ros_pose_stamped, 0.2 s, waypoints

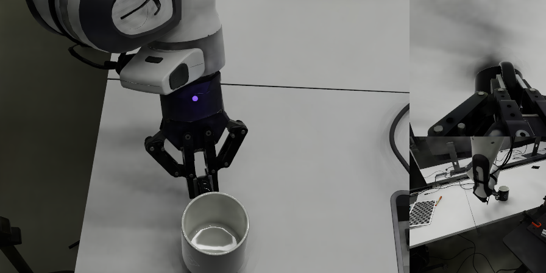R 474 46 62, -4 -52 -85, 100 -6 -1, 15. Camera 368 -336 806, 15 52 -84, 96 -27 0
pose: {position: {x: 0.4738, y: 0.0460, z: 0.0623}, orientation: {x: 0.699, y: 0.661, z: -0.199, w: 0.184}}
gripper: {position: 0.0153}

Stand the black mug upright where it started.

pose: {position: {x: 0.4866, y: 0.0368, z: 0.0595}, orientation: {x: 0.691, y: 0.656, z: -0.220, w: 0.209}}
gripper: {position: 0.0000}
